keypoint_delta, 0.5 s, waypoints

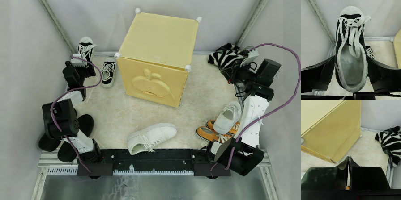R 333 617 504, -42 27 86, 91 16 39, 0. L -396 736 654, -5 7 100, 100 8 5, 81. Camera 945, -2 87 49, 100 2 0

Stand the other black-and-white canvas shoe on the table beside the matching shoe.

R500500500498499499498499499 L474560525470543487550558496
